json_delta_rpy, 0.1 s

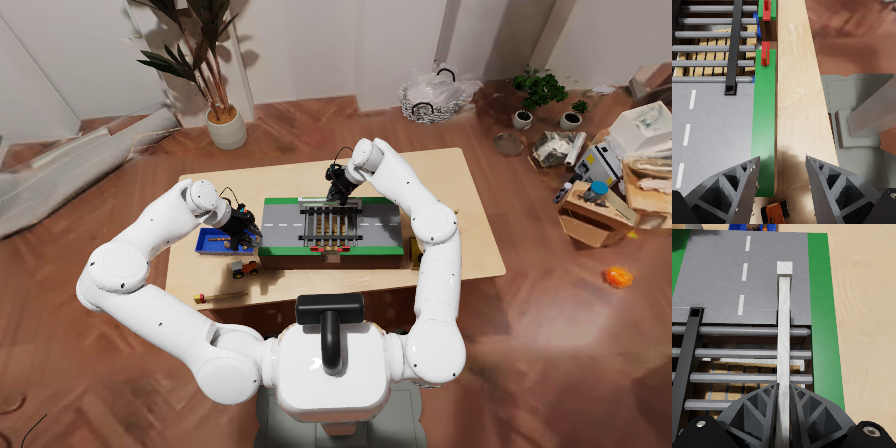R 571 1 197, 2 55 -84, 100 -4 0, 8. L 404 218 240, -2 -50 -86, -100 5 0, 28. Camera -173 -20 1273, 52 0 -86, -4 -100 -2

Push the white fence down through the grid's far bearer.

{"right": {"position": {"x": 0.0, "y": -0.2, "z": -3.4}, "grip": 0.00}}
